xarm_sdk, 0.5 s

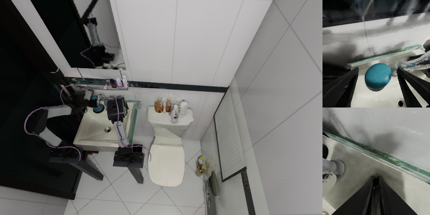R 442 -78 125, 66 35 -66, 47 -88 0, 11. L 414 106 244, 79 -21 -58, -26 -97 0, 82. Camera -338 -482 1302, 56 4 -83, 7 -100 0
right.set_servo_cartesian([442.2, -78.5, 124.9, -179.9, -48.4, 28.0])
right.set_gripper_position(107)
left.set_servo_cartesian([413.8, 106.4, 244.3, 179.6, -54.7, -14.6])
left.set_gripper_position(776)

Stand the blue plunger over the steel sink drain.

right.set_servo_cartesian([425.8, -85.5, 149.5, -180.3, -47.3, 28.2])
right.set_gripper_position(79)
left.set_servo_cartesian([413.5, 106.5, 243.9, 179.6, -54.7, -14.6])
left.set_gripper_position(766)
